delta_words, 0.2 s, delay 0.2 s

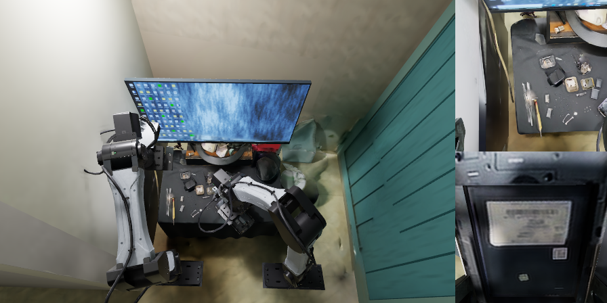R 54 956 308, 5 100 -5, 75 0 66, 78. L -211 660 384, 1 87 49, 100 0 -3, 98. Camera 982, 2 85 53, 100 -2 0

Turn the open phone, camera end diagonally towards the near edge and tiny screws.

R left 6 up 13 away 7 tipaway 2 tipleft 2 close 11
